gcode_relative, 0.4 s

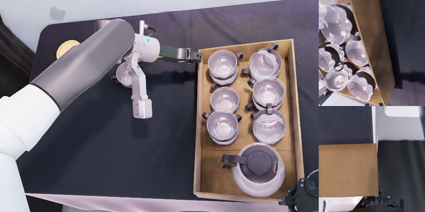R 247 -72 83, -1 71 -71, -100 -2 0, 3. L 573 156 132, 27 -54 -80, 18 84 -51, 20. Camera 160 -1 875, 34 28 -90, 13 -96 -25

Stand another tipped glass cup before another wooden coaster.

T1 G91 G1 X0.0 Y0.0 Z0.0 A0.0 B0.0 C0.0 S0.0
T2 G91 G1 X-8.2 Y-111.1 Z18.7 A-13.1 B7.5 C5.2 S19.8
